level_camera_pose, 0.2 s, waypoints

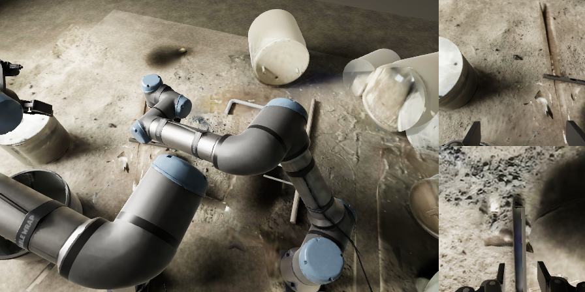R -229 903 667, 0 100 0, -20 0 -98, 37. L -536 561 493, -2 88 48, 100 2 1, 88. Camera 996, 1 83 56, 100 -1 0
R443726417500600500480500402037 L366640373498588548600502501088

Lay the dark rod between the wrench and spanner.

R427735419500600500481500402037
